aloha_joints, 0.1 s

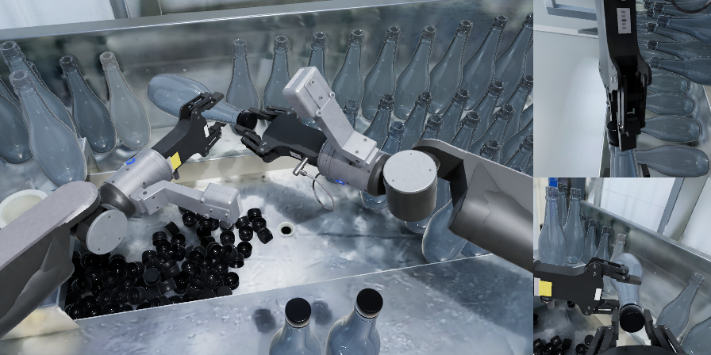R joints 81 52 -83 -102 73 13 -5, 588 -30 295, 73 66 -18, 68 -70 21, 28. L joints -77 42 85 -86 2 0 3, 637 15 282, 73 -68 -2, -11 -9 -99, 37. Camera 107 26 746, 63 -11 -77, -16 -99 0
[-1.335, 0.732, 1.484, -1.501, 0.035, -0.002, 0.047, 0.52, 1.420, 0.913, -1.448, -1.776, 1.270, 0.219, -0.094, 0.40]

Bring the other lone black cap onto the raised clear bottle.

[-1.335, 0.732, 1.484, -1.501, 0.035, -0.001, 0.047, 0.00, 1.329, 0.901, -1.343, -1.776, 1.611, 0.213, -0.182, 0.30]
